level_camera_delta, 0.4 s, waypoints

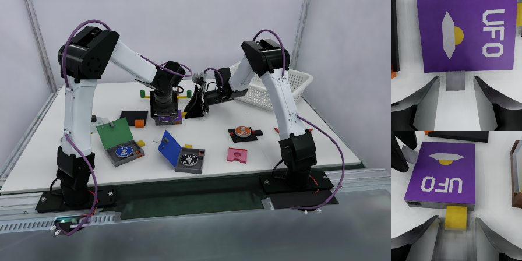R -35 589 1002, -97 21 -11, -11 -1 99, 45. L -115 573 922, -8 77 64, 99 0 11, 45. Camera 607, 0 56 83, 100 0 0

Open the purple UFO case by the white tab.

R499500499500500500456 L500500500500500500456
